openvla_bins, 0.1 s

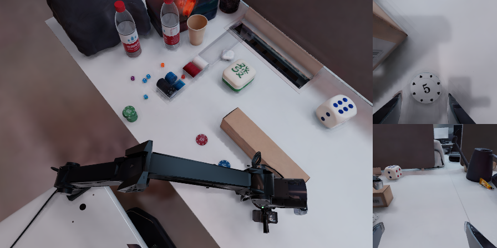R 228 425 465, 77 -56 29, 63 72 -27, 88. L 227 222 689, 34 39 86, -9 92 -39, 51. Camera 747, 0 -39 -92

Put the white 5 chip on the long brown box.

128 128 128 128 128 128 254 130 129 129 128 129 128 146
